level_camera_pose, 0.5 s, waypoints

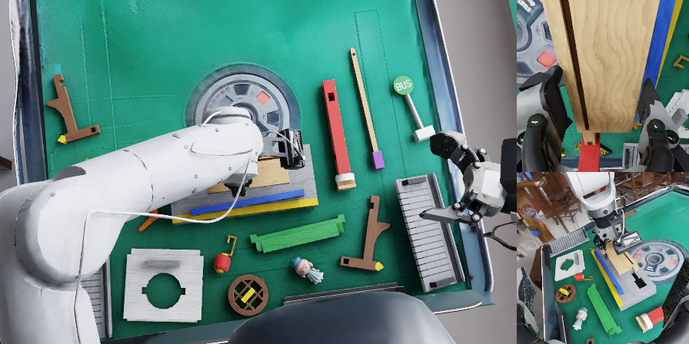R 242 815 141, -97 4 24, 24 26 93, 120. L -36 1046 182, 3 100 2, 12 2 -99, 63. Camera 1147, 0 98 17, 100 0 0
R560704285403504524524526593120 L491762296503600502512502401063

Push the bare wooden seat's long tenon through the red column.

R560704285403504524525527593120 L489762295503600502512501401022
